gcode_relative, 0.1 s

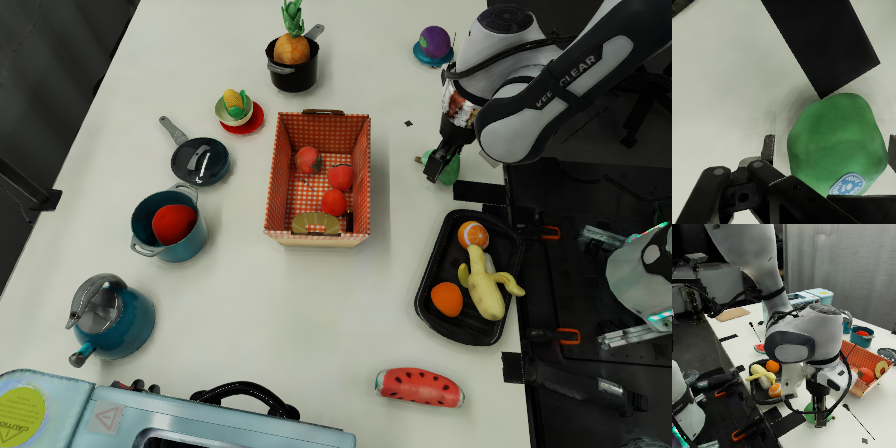R 360 -213 26, 0 0 -100, 57 82 0, 82. Camera 551 312 748, 2 -46 -89, -100 -8 2

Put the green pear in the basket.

G91 G1 X0.0 Y0.0 Z0.0 A0.0 B0.0 C0.0 S81.8
